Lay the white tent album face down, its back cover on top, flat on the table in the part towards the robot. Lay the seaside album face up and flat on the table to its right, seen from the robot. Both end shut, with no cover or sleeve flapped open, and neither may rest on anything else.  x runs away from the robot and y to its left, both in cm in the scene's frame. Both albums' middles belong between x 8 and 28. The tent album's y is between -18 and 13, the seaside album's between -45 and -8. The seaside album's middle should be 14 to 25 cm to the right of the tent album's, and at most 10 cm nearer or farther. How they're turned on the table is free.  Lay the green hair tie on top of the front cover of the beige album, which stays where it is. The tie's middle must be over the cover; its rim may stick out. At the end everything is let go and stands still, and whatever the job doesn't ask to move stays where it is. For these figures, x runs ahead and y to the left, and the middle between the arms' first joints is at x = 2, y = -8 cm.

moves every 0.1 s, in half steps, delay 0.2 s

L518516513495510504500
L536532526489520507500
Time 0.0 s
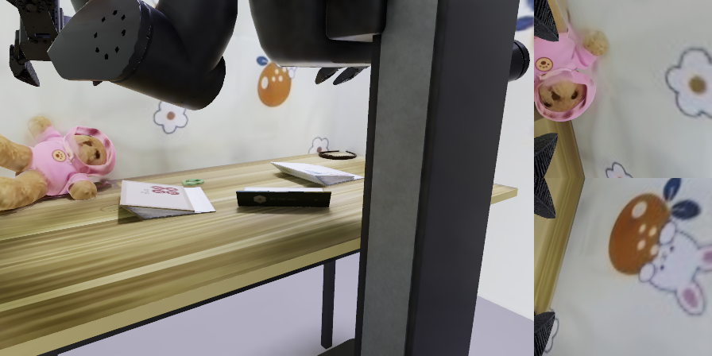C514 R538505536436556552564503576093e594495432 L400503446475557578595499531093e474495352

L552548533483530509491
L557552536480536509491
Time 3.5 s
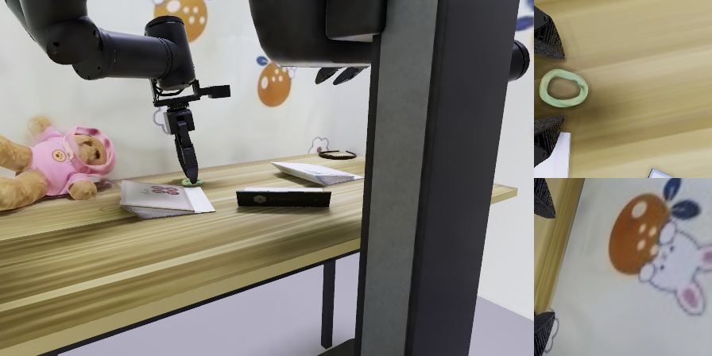C514 R538505536436556552564503576093e594495432 L453559474514599505536499407054e426480391

L503500499500500500488
L503502499500500500488
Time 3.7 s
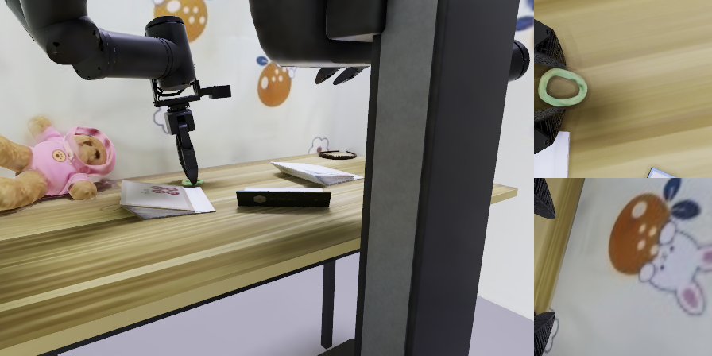C514 R538505536436556552564503576093e594495432 L454559474514599505536499407042e426480391

L501502498500500500488
L503478499
L503456499
L500442504
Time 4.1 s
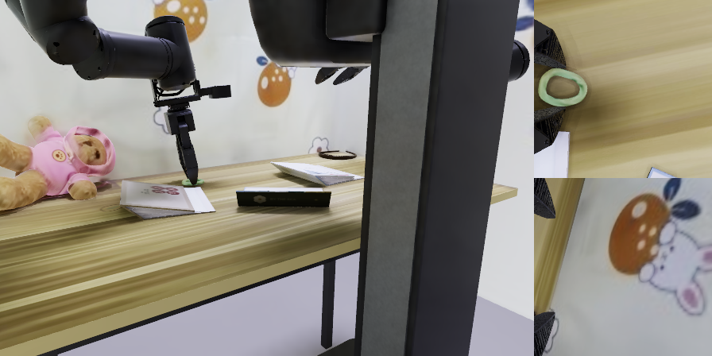C514 R538505536436556552564503576093e594495432 L454558473514599504536499407041e426479391

L498442503
L498466503
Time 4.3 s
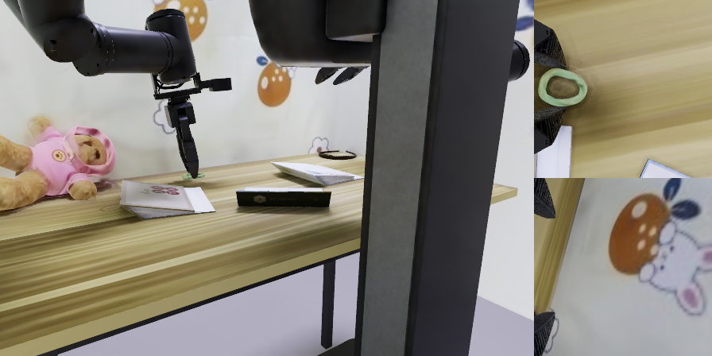C514 R538505536436556552564503576093e594495432 L454552473514599504536499407041e425478392

L498488503
hold
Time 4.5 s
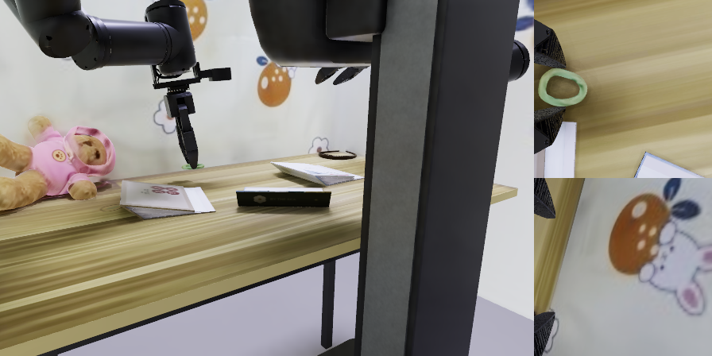C514 R538505536436556552564503576093e594495432 L454548474514599505535499406041e424477392

hold
hold
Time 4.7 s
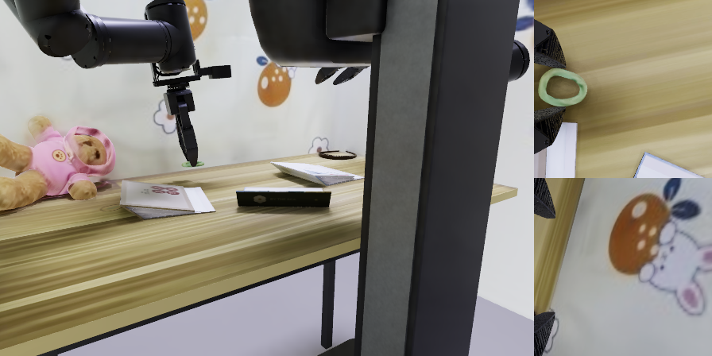C514 R538505536436556552564503576093e594495432 L454548474514599504535499406041e423477392

L490496473499498506490
L482496448496496511490
L485500428494496510490
L488500423494498510490
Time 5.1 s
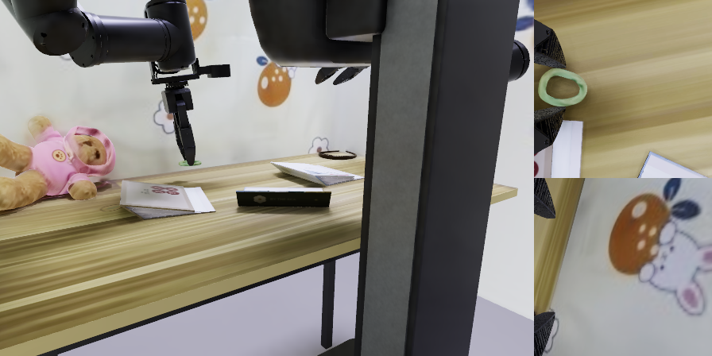C514 R538505536436556552564503576093e594495432 L451547469510599504537500407041e422476389

L487500425494498510490e475476464
L488502426495500509490e473472463
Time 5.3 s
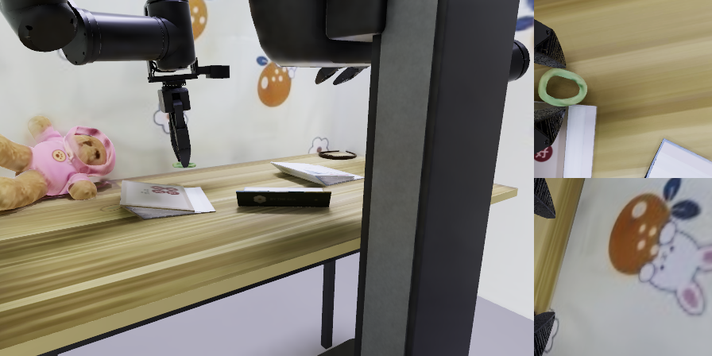C514 R538505536436556552564503576093e594495432 L450547464507600503539500408041e421475386

L486500426498502508490
L487500425498502508490
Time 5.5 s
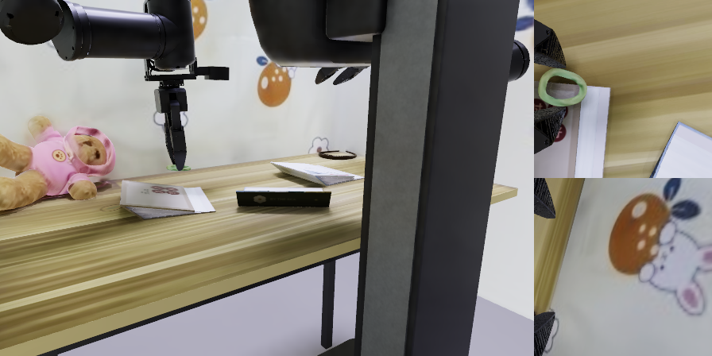C514 R538505536436556552564503576093e594495432 L449547456503600501539500408041e419473382

L495502450
L496510451496502502490
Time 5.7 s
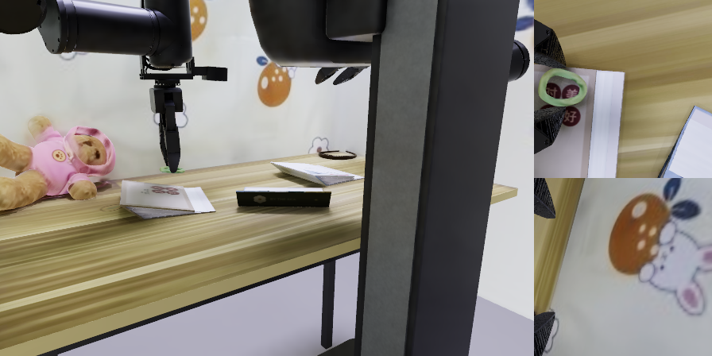C514 R538505536436556552564503576093e594495432 L446546448499600501539501408041e416470377

L490516438499500506490
L494514448
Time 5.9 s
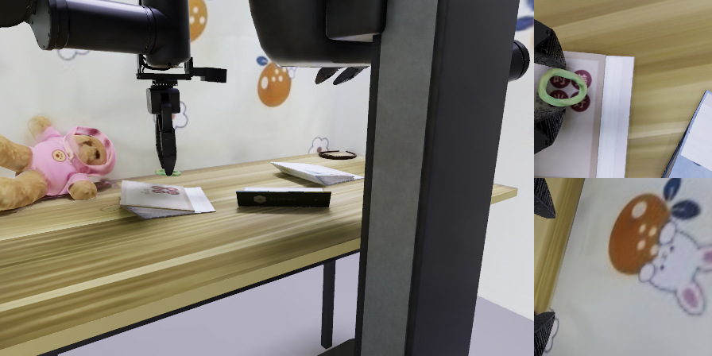C514 R538505536436556552564503576093e594495432 L446546445498600500539501408041e416469374

L502522469
L499530483499500502490
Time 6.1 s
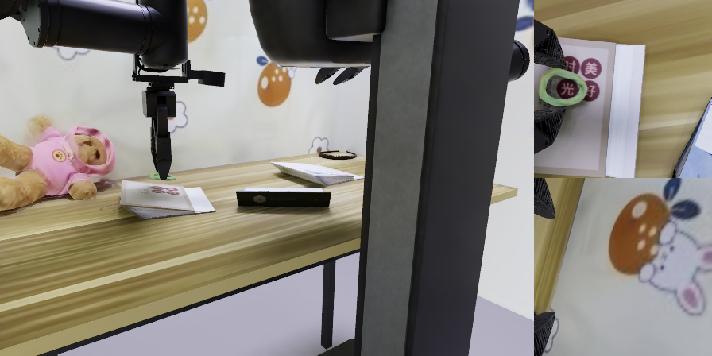C514 R538505536436556552564503576093e594495432 L445548438496600499539501408041e415468370

L500530484
L501524491
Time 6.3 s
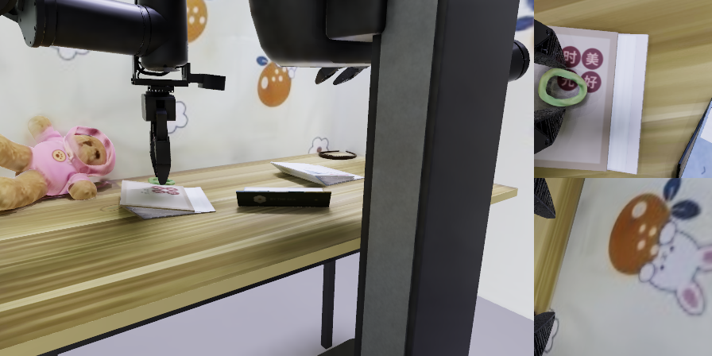C514 R538505536436556552564503576093e594495432 L445550437496600500539502408041e415468369

L504514498500502500514
L503508499500500500508
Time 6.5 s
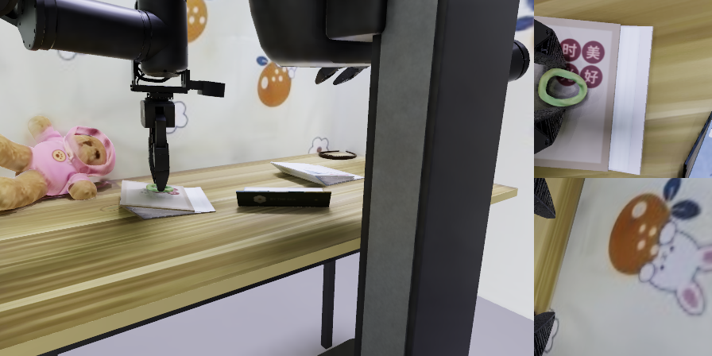C514 R538505536436556552564503576093e594495432 L444553436495600499539501408041e416469368

L504494500500500500516
L503482499498500499511
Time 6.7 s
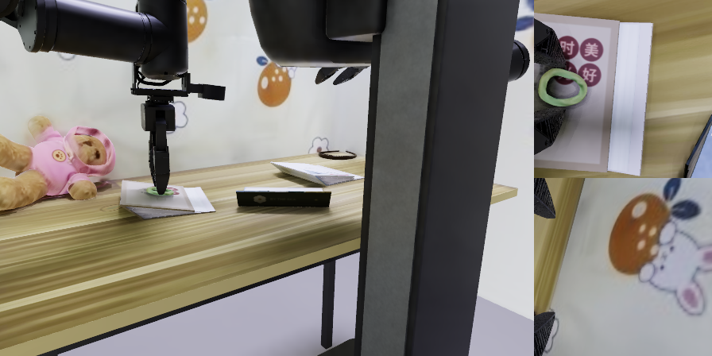C514 R538505536436556552564503576093e594495432 L444554436495600499539501408045e416469368

L504454500500502500508
L501430503
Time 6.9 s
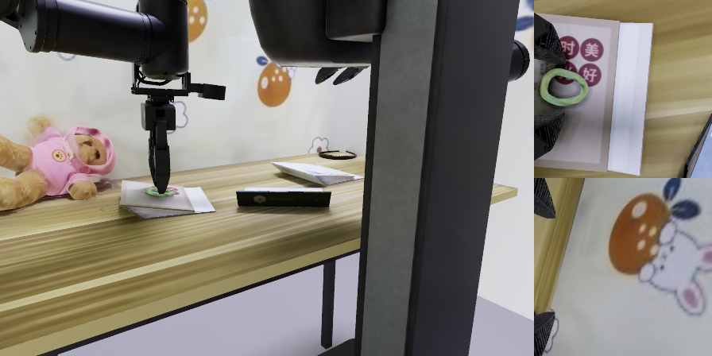C514 R538505536436556552564503576093e594495432 L445552435495600498539500408055e416468368

L505426503
L502430504
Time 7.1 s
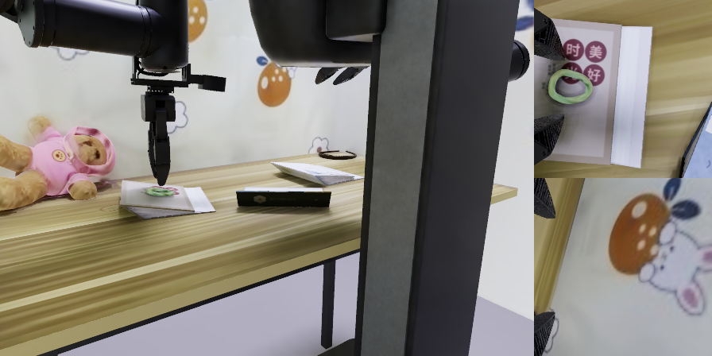C514 R538505536436556552564503576093e594495432 L445545435495600499539501408058e414466369

L502460501
L501488503
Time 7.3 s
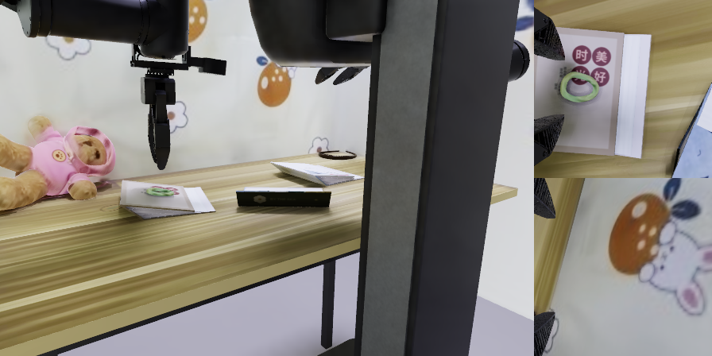C514 R538505536436556552564503576093e594495432 L445538435495600499539501408058e413464370

hold
hold
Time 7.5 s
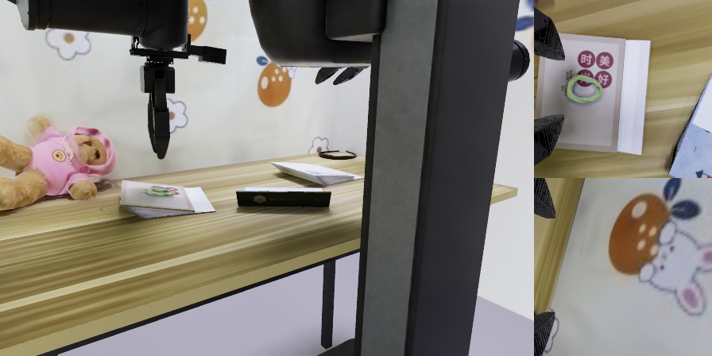C514 R538505536436556552564503576093e594495432 L445536436495600499538501408058e412463371

hold
L519496511504494489500
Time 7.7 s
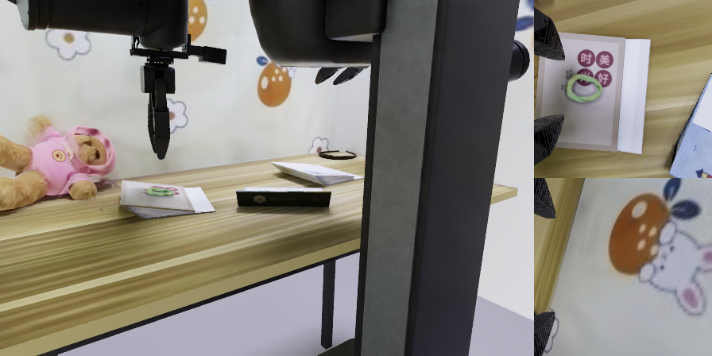C514 R538505536436556552564503576093e594495432 L445536436495600499538501408058e412463371

L536490521511488481500
L552480531517484475500
L562478530518482469500
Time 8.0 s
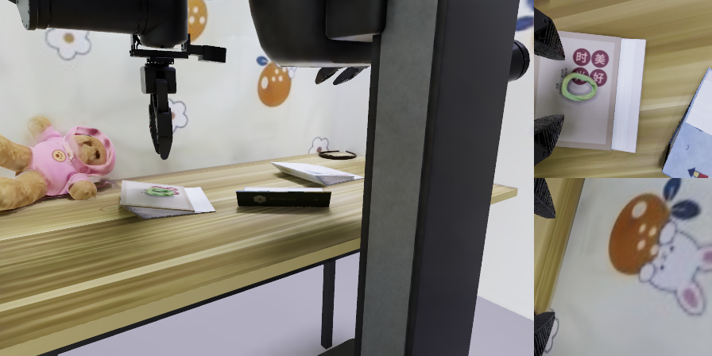C514 R538505536436556552564503576093e594495432 L448536438501600503542502409058e413464370

L567472528520482466495
L569468525521480464495
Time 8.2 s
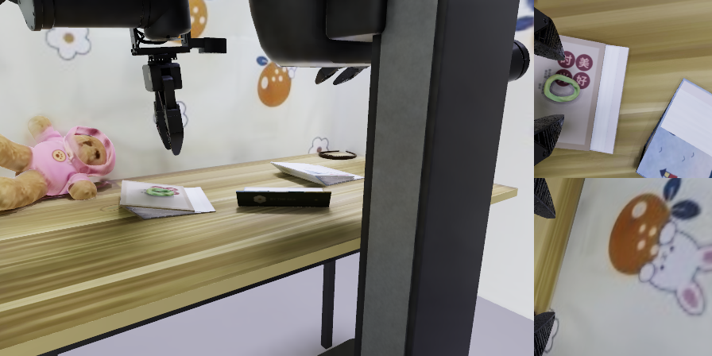C514 R538505536436556552564503576093e594495432 L455534441512599509548502412058e415467367

L569464513519482465494
L563464503518482466500
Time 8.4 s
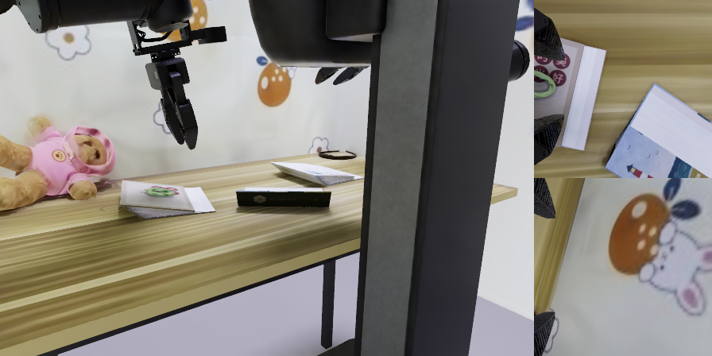C514 R538505536436556552564503576093e594495432 L460532443520597515552502415056e418469363

L559466491517486468494e579534414
L556468480514488469495e586524409
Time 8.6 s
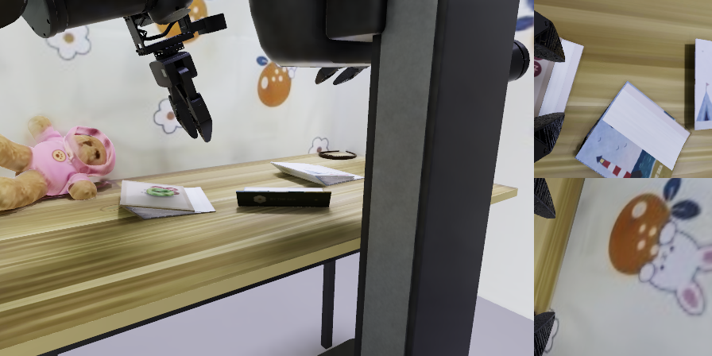C514 R538505536436556552564503576093e594495432 L469527444533591525559500419053e425474354

L551472470511490474494
L544474466511492478500
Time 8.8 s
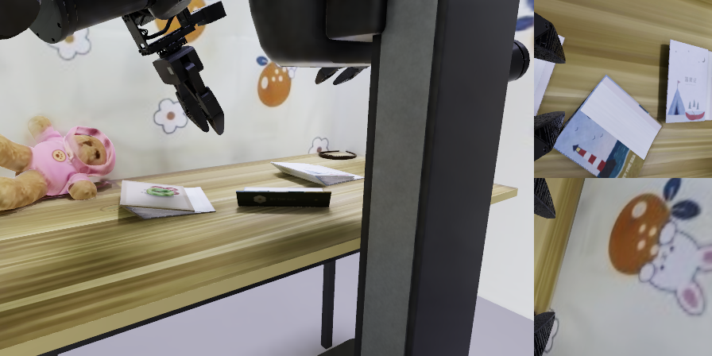C514 R538505536436556552564503576093e594495432 L474524443540587529561499420050e431476348

L538478460511496481495
L532482454512498484500e594458400
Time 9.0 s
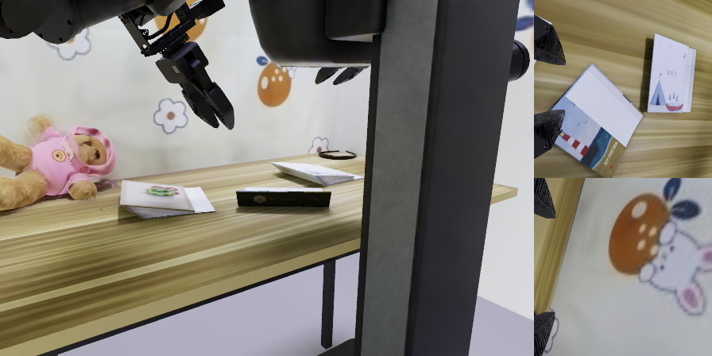C514 R538505536436556552564503576093e594495432 L481521439548580535563496422047e441475336

L522490451512502488494e590446407
L521496450511504490500
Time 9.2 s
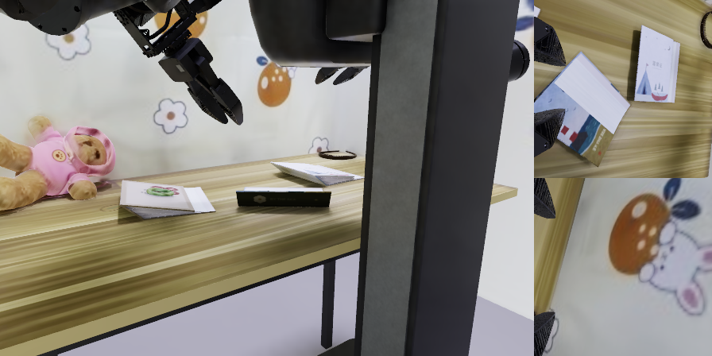C514 R538505536436556552564503576093e594495432 L484518435553575539562497422044e449472327

L511506451512504495495
L510510452514508499500
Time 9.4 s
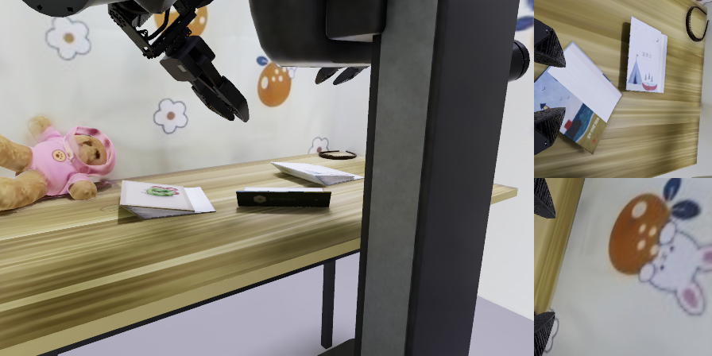C514 R538505536436556552564503576093e594495432 L487517430557571541560498420041e457466319

L505518452514512504500
L502522457516514505500
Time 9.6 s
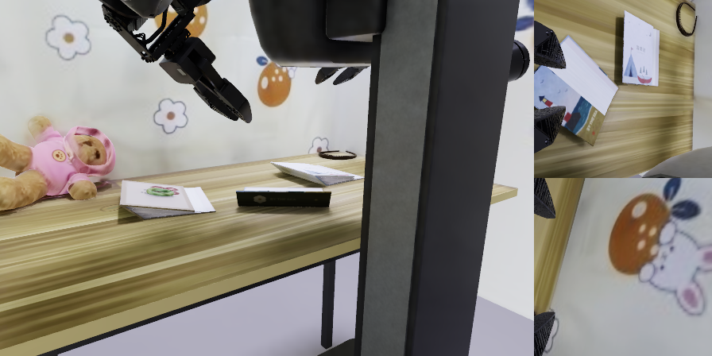C514 R538505536436556552564503576093e594495432 L489517427558569543558502418040e461461315

L499530462519516507500
L497534466522518511500
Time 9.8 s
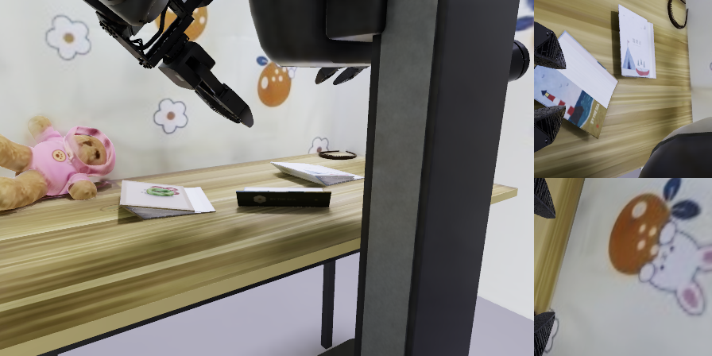C514 R538505536436556552564503576093e594495432 L490519422560566545552511415039e465454310

L496542472524522514500
L494546478529526515500
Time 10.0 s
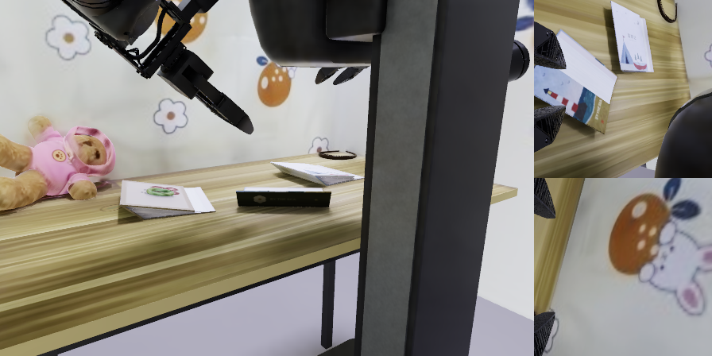C514 R538505536436556552564503576093e594495432 L490521420561565546547518414039e465451309

L492552486532528517500
L489554491531528518500e472532520
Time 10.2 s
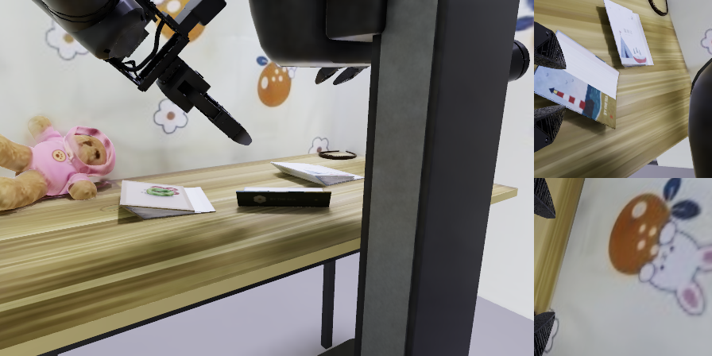C514 R538505536436556552564503576093e594495432 L489526418561563548536532412039e462451310

L489552498529526517500
L490548506531524518500
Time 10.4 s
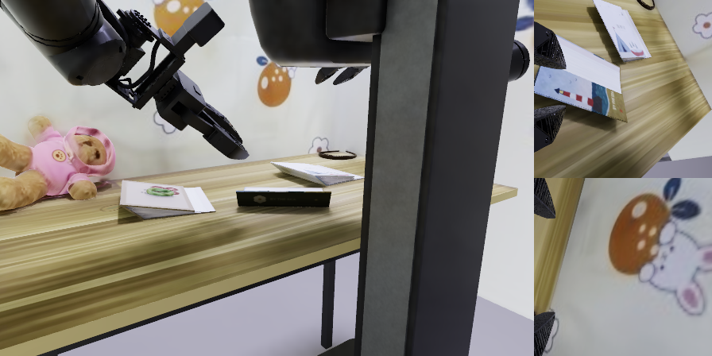C514 R538505536436556552564503576093e594495432 L488531416562561549523545414039e459454312

L491542507528522516500
L491536507522518513500
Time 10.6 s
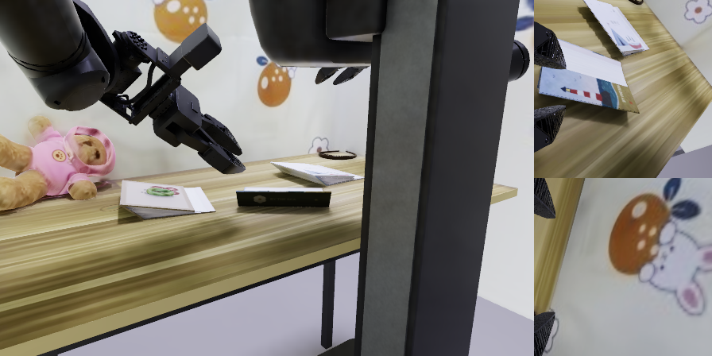C514 R538505536436556552564503576093e594495432 L487537417562560550512556418039e457458314

L492530509519516511500
L495526509515514509500
